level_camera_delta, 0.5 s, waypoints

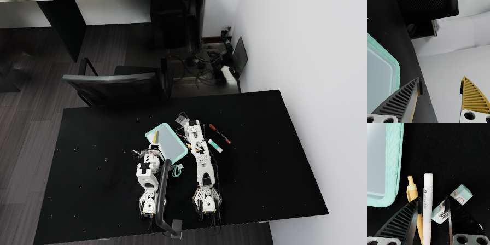R 27 931 446, 0 100 3, 67 -2 74, 23. L -143 871 428, 3 6 100, 20 -98 5, 37. Camera 976, -2 87 49, 100 2 0

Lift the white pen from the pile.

R500527496501501500499 L500500500500500500499
